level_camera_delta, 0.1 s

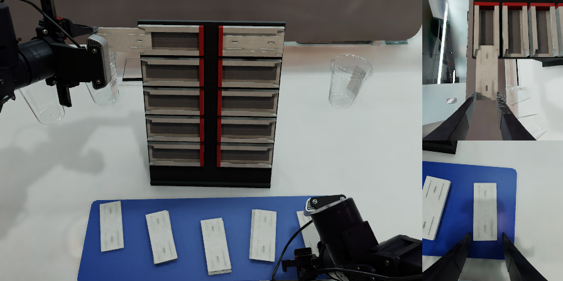R 192 692 315, -3 87 49, 100 -1 9, 51. L -199 419 569, 51 30 80, -2 94 -34, 38. Camera 708, 0 77 64, 100 1 0

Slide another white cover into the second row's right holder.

R498500500500499501501 L512500500500500499489
